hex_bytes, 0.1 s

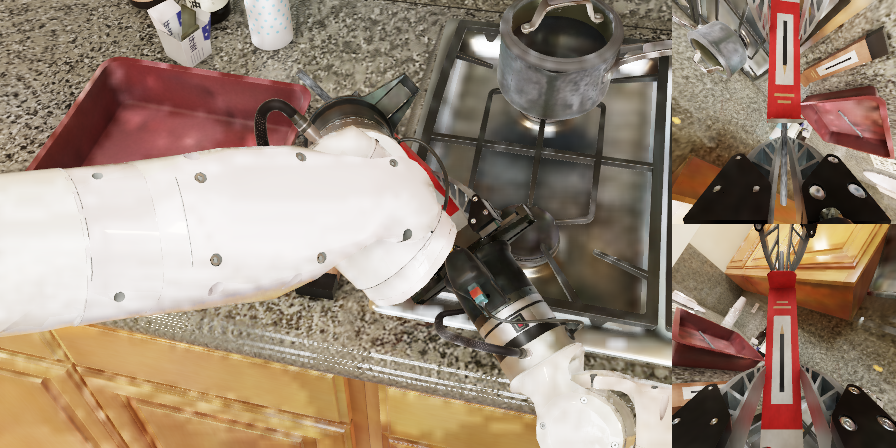R 47 697 567, -48 -20 85, 79 -53 31, 38. L -35 580 574, -9 55 83, -76 51 -42, 6. Camera 839, -6 79 60, 100 7 0

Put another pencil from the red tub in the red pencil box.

800800800800800800B9C820802810800800800FFF
